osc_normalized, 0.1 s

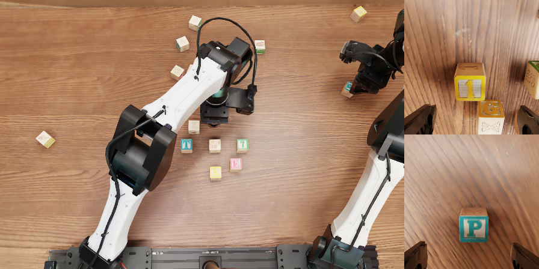R 455 -402 75, 7 16 -98, 87 -49 -2, 65. L 366 -6 70, -2 1 -100, -100 1 2, 61. Camera 16 33 895, 33 -1 -94, -1 -100 1

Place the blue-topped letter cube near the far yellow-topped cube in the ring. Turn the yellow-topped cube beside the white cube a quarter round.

[0.008, 0.000, -0.078, 0.000, 0.000, 0.000, -0.40, 0.013, -0.002, -0.070, -0.001, -0.007, -0.003, -0.32]
